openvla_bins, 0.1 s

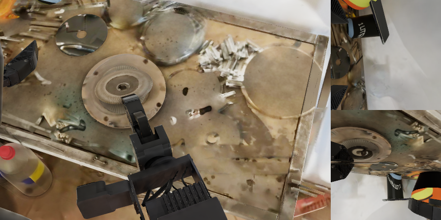R -64 -15 706, -32 -63 70, -10 -72 -69, 2. L -267 -143 697, 44 -67 60, 89 40 -22, 103. Camera 700, -5 -42 -91

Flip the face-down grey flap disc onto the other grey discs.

127 128 134 129 130 125 0 128 128 128 128 128 128 255
